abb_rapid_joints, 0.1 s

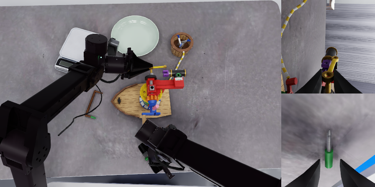R joints 54 103 60 -39 -16 111, 153 -12 19, -18 26 -95, -83 -55 0, 26. L joints -19 126 87 9 64 -62, 445 -15 140, 4 -98 -21, 4 -21 98, 15. Camera 148 13 748, 32 0 -95, 0 -100 0
T_ROB_R: MoveAbsJ [54.1,103.3,59.7,-39.4,-15.6,111.3], vmax, fine, tool0;
T_ROB_R: g_MoveTo 25.9;
T_ROB_L: MoveAbsJ [-19.2,125.7,87.0,8.6,64.3,-61.8], vmax, fine, tool0;
T_ROB_L: g_MoveTo 14.6;

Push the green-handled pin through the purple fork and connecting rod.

T_ROB_R: MoveAbsJ [54.0,103.8,59.2,-37.9,-15.7,110.9], vmax, fine, tool0;
T_ROB_R: g_MoveTo 25.8;
T_ROB_L: g_MoveTo 0.0;
